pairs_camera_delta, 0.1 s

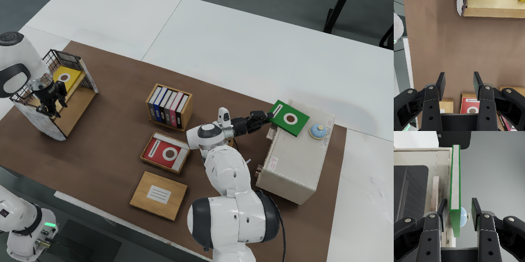R 294 -54 1157, 95 -27 14, -1 -50 -86, 34. L -507 -78 1064, 0 50 87, 30 -82 48, 45. Camera 1189, 0 -50 -87

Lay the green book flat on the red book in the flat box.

R: position x=+2 y=-2 z=+6 rotation rx=+0.0 ry=-0.3 rz=+0.2 grip=+1 | L: position x=+0 y=+0 z=+0 rotation rx=+0.0 ry=-0.1 rz=-0.1 grip=+1
